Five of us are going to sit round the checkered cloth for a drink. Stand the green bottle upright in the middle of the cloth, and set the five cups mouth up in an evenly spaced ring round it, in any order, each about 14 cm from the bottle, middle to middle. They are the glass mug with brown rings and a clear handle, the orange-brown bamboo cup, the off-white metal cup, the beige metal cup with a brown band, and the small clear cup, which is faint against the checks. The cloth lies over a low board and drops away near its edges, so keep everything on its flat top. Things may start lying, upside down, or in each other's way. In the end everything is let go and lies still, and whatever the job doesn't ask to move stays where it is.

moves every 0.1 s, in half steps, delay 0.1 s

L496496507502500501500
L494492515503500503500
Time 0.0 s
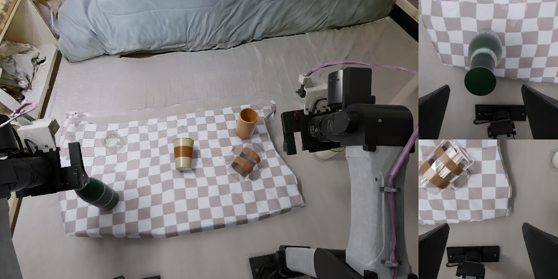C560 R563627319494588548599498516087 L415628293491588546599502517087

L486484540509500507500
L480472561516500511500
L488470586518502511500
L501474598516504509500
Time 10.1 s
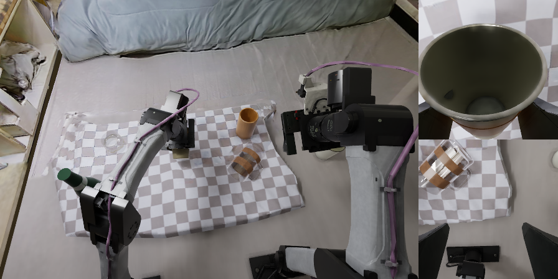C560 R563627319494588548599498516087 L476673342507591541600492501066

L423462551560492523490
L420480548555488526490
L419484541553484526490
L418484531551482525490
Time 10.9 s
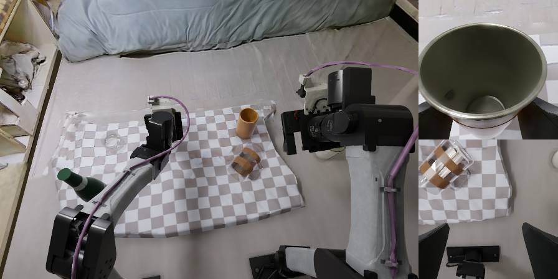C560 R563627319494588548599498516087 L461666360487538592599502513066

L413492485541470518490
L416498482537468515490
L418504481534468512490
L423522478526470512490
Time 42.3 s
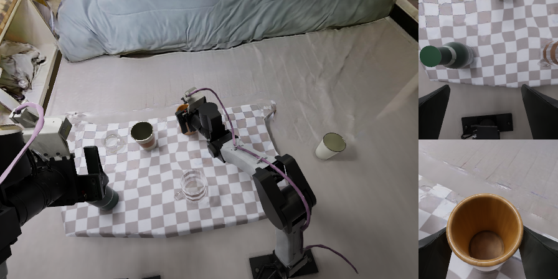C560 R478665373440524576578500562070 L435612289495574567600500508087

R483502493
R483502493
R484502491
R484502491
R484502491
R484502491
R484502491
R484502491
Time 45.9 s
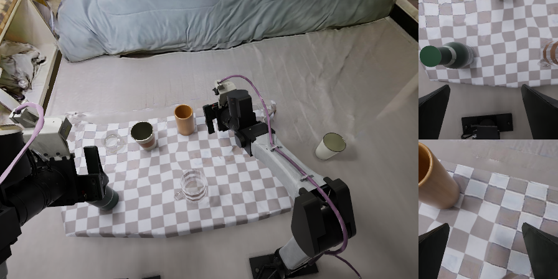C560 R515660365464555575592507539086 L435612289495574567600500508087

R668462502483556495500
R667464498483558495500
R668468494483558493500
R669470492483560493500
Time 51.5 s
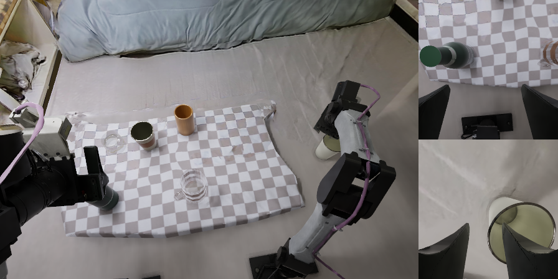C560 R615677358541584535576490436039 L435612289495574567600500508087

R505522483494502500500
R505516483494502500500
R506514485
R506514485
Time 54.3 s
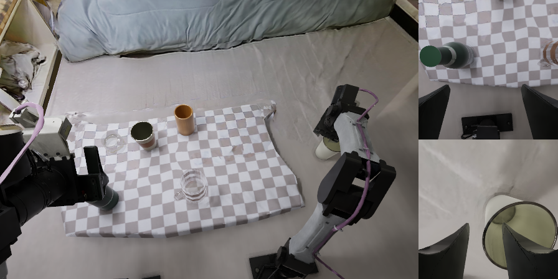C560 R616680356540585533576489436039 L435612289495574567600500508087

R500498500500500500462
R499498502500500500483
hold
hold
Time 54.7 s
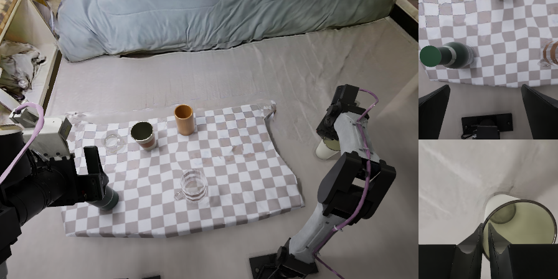C560 R616680356541585533576489436005 L435612289495574567600500508087

hold
hold
hold
hold
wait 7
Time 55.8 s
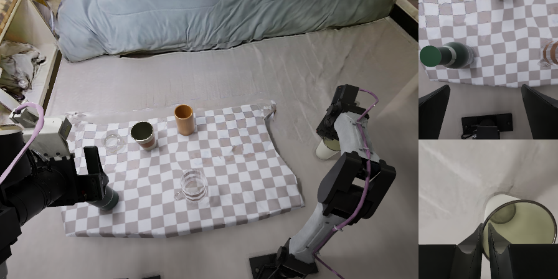C560 R616680356540585533576488436005 L435612289495574567600500508087

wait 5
R502490501
R502484501
R499468502
R501458504
R486452504505496497496
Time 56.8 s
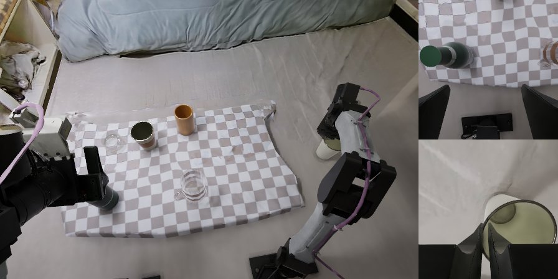C560 R616677355540586532576488436005 L435612289495574567600500508087

R472450504505492497496
R439442495504486495496
R411422499509478492496
R377402494513468489496
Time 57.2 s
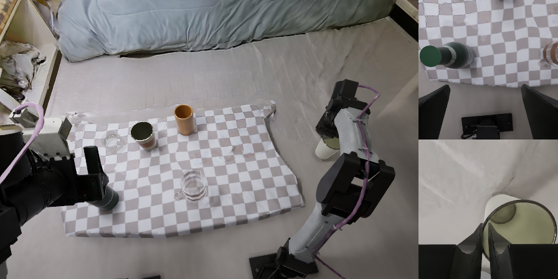C560 R609674356538587532579487441005 L435612289495574567600500508087

R360398479514464487496
R353412468510462488496
R354430466507460490496
R356446467507460491496
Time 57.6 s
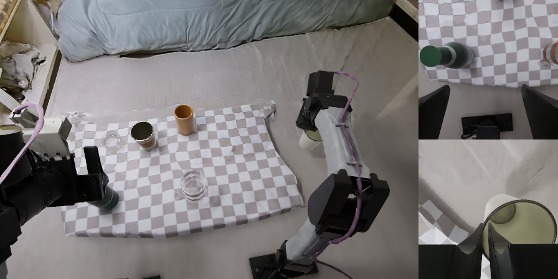C560 R583660355534582546590486458005 L435612289495574567600500508087

R356454465508460494496
R354460464507460496496
R353464462507458498496
R353474460506460500496
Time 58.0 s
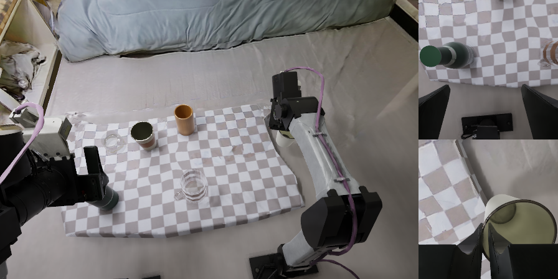C560 R557655352522580555597486481005 L435612289495574567600500508087

R354482458504460501496
R356490459503462503496
R355496461503464505496
R358504465502468507496
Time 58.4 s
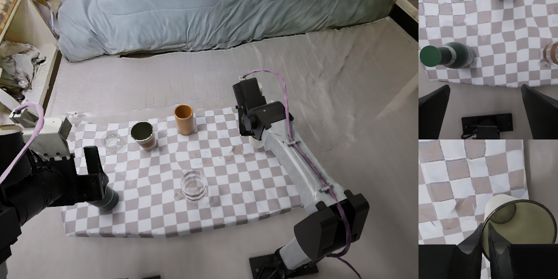C560 R531655347508580559599486506005 L435612289495574567600500508087

R360512472500470508496
R372520482498474508496
R381520487500478508496
R400516486500482508496
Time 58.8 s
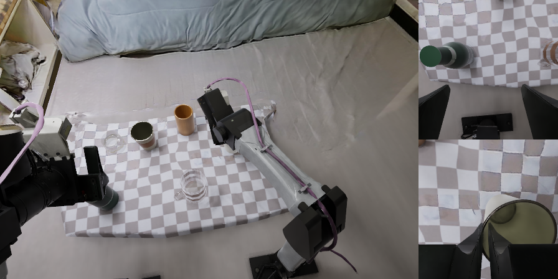C560 R512658343499582558597487521005 L435612289495574567600500508087

R415514486500486508496
R440518491498490508496
R457526496496494505496
R473530501494498500496
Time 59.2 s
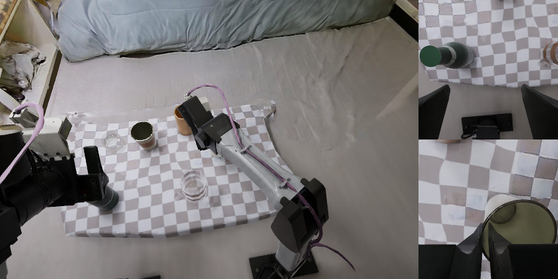C560 R500664341494583555595488529005 L435612289495574567600500508087

R479532500494498500496
R484524499496498501496
R487514496
R487510496
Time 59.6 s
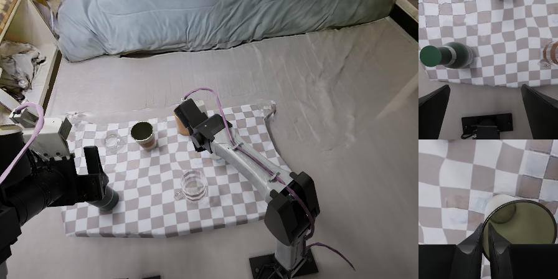C560 R499668342495585553595487529005 L435612289495574567600500508087

R489510495
R489510495
R490510493
R490510493
R490510493
R490510493
R490510493
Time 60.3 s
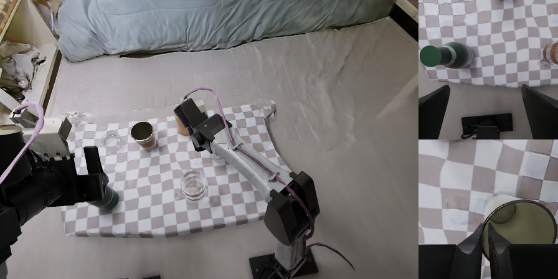C560 R498668342495584553595487529005 L435612289495574567600500508087

R492510491
R496510493
R498510493
R498510493
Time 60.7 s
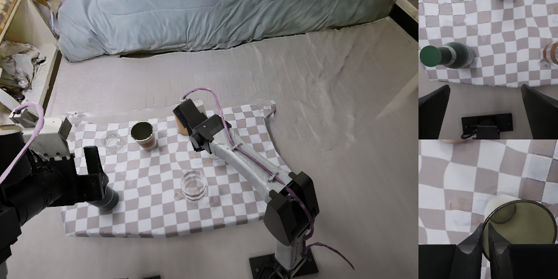C560 R497668342494584554595488530005 L435612289495574567600500508087

R498510493
R498510493
R500510494
R500510494
R500510494
R502510494496500499533 L500500500500500500483
R502510494496500499533 L500500500500500500483
R501506496497500497524 L500500500500500500491
R504498499
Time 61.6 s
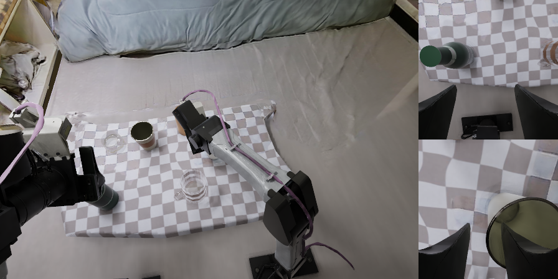C560 R496670341493585552595489530037 L435612289495574567600500508070

R506492502
R506490502
R506490502
R506482502 L496502501500496500500
R506476502 L492502500500490500500
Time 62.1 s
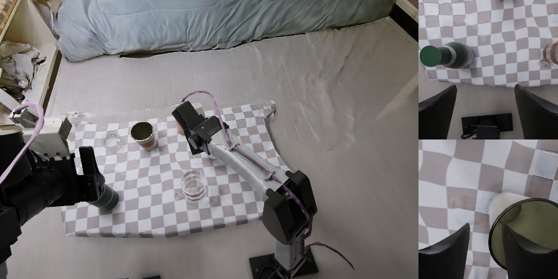C560 R496671341494586551595489531037 L435612289495574567600500508070

R501460504 L484506499502476501500
R495446509 L473510499501462502500
R490426512507500504500 L459514497505444504500
R490418512507502504500 L449514496511430505500
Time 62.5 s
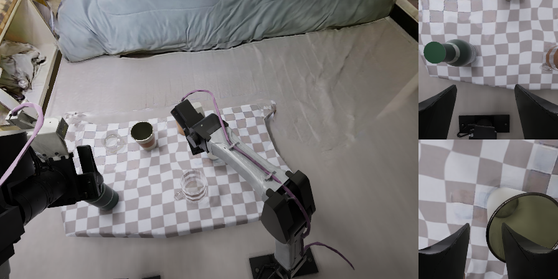C560 R497667339495587549594488531037 L432614290486575565598501521070

R503416505507500504500 L444512492515422506500
R515420498507500506500 L442510492518420509500
R548426478502498507500 L443512494520428510500
R576420466502498509500 L445514497519434512500
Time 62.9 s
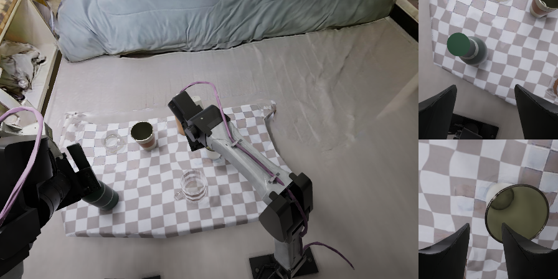C560 R497661338495588548594488532037 L426617289464571561587502549070

R610408442504496514500 L455518497516452509500
R633406430508496517500 L465524500514466508500
R635412422512494518500 L475520499509480507500
R628420422516494517500 L480514496505486506500
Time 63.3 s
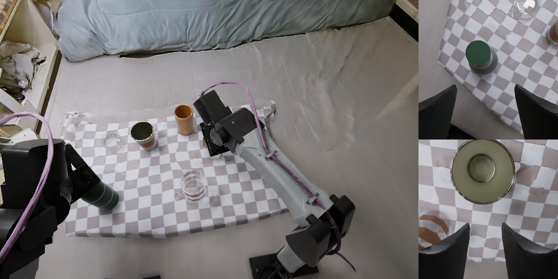C560 R513652328490588546595494531037 L421621290449565556575501566070

R615432427520496516500 L484506498503490503500
R605440432523498515500 L488502497503492503500
R587450442524498511500 L489500495503494503500
R577456449525500507500 L489500495503494503500
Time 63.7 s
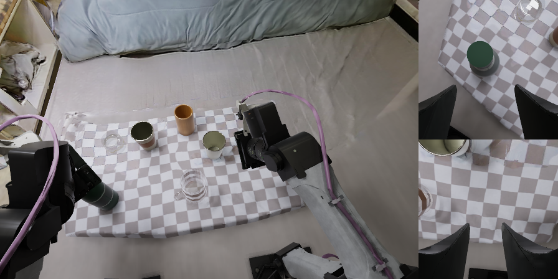C560 R534643315484582554596501528037 L421622290448565556573501568070

R560464457524500505500 L489498495503494503500
R552468465522500504500 L489498495501494502500
R538474476518500501500 L488500497501494502500
R528478481515498500500 L488498497501494502500
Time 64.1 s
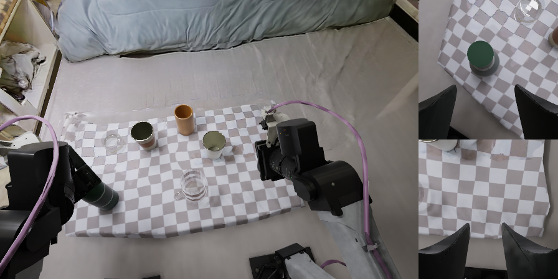C560 R542639310482576562597501526037 L421622290448564556573500568070

R518482488511498499500 L488498497501494502500
R514484494509498498500 L490498497501494502500
R512484495507498498500 L490498497501494502500
R512484495507500498500 L490498497501494502500
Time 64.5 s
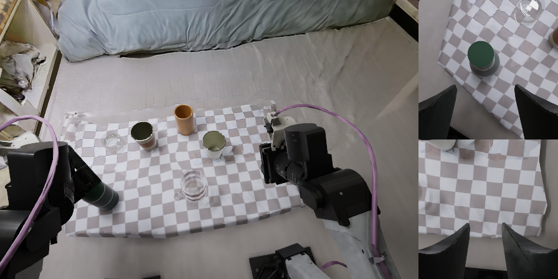C560 R543639309482576563596501526037 L420622290448564556573500568070

R512484495507500498500 L490498497501494502500
R512484495507500498500 L490498497501494502500
R511484497507500498500 L490498497501494502500
R512484495507500498500 L492500498
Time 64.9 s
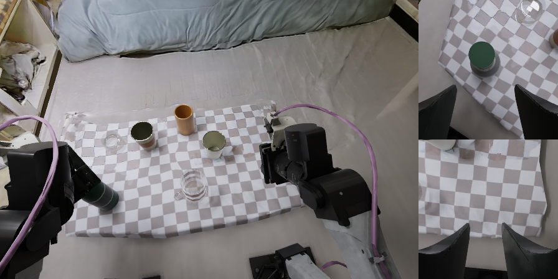C560 R543639309482576563596501527037 L420622290447564556573501569070

R512484495507500498500 L494500498
R512484495507500498500
R512484495507500498500
R512484495507500498500
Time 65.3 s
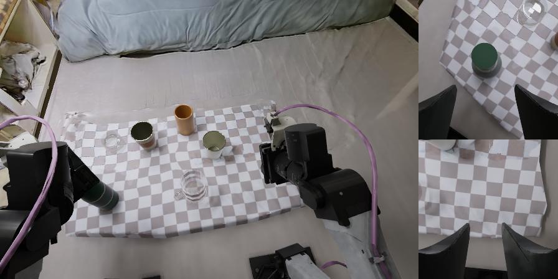C560 R543639309482576563596501527037 L419622290446564555572501570070

R511484497506500500500
R509488498
R504492499
R501494498
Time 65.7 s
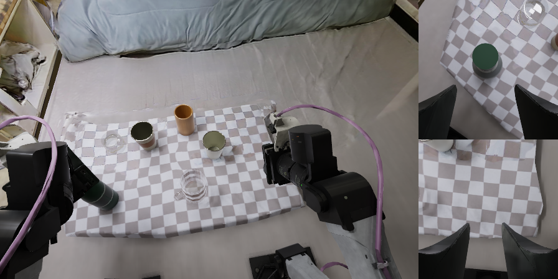C560 R545638308482574564596500526038 L419622290446564555572501570070

R501494498
R501494498
R501494498
R501494498
R501494498
R500494500
R498496499
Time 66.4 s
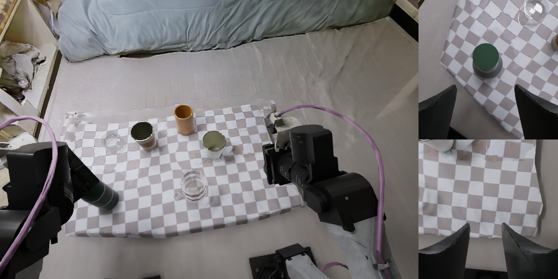C560 R545638308482574565596500527038 L419622290446563555571501570070

R500496500
R500496500
R500496500 L497504503
R500496500 L493508509
R500496500 L485522516
R500496500 L479534523
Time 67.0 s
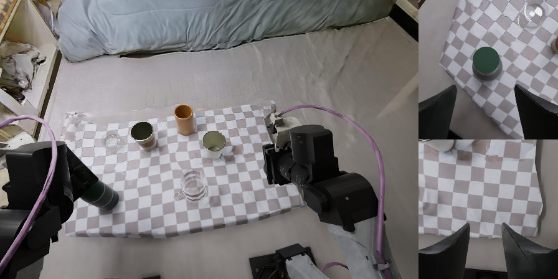C560 R545638308482574565596500527038 L417623291444562555569499572070

R500496500 L479544523494506500500
R500496500 L483546522492510500500
R500496500 L488540519494510500500
R500496500 L494532515494512500500
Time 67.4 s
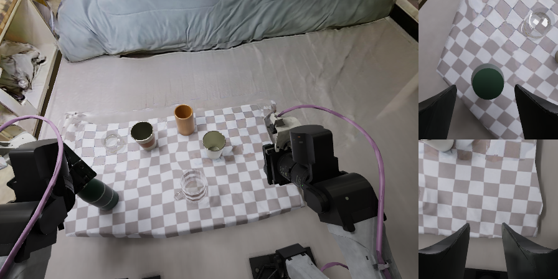C560 R545638308482574565596500527038 L412630296443562554568499573070

R499496502 L497524510494510498500
L500516506494510498500
L505510506496510499500
L507506504496510499500
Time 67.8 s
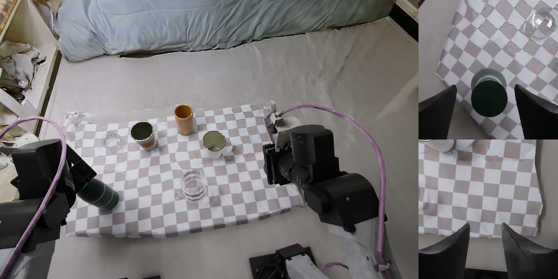C560 R545637308482574565596500527038 L411632297443562554569500573070

L508504502496508499500
L508502502496508499500
L506502502498508499500
L506502502498508499500
L506502502498508499500
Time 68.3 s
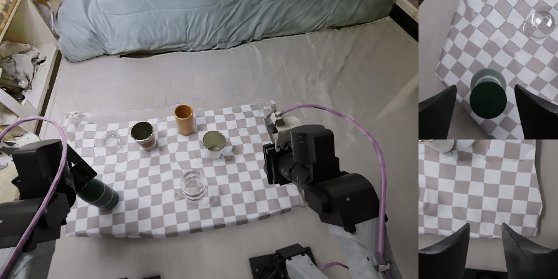C560 R545637308482574565596500527038 L411633297444562554569500572070

L508502502496508499500
L508502502496508499500
L508502502498508499500
L508502502496508499500
L508502502496508499500
L508502502496506499500
L508502502496506499500
L508502502498506499500
L508502502498506499500
L506502502496506499500
L506502502496506499500
L508502502498506499500
L508502502498506499500
L508502502496506499500
L508502502496506499500
L506502502498506499500
L508502502498506499500
L508502502496508499500
L504500501498504499460
L500500500500500500460
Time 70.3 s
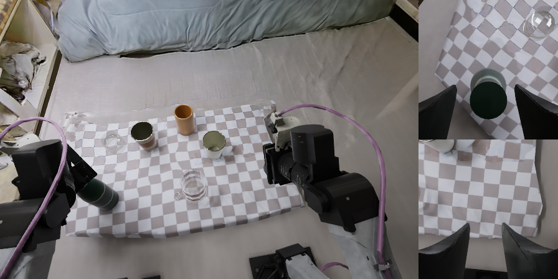C560 R545637308482574565596500527038 L411633297444562554569500572061

L500500500500500500460
L501500498500500500467
L501500498500500500469
L501500498500500500469
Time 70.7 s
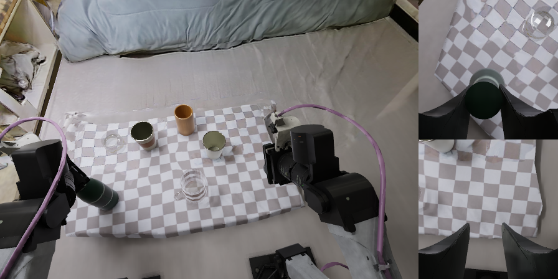C560 R545637308482574565596500527038 L411633297444562554569499572032

L501500498500500500469
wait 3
L500494500
L500488500
L500474500
L499462502
L498442506
L498422514506502502490
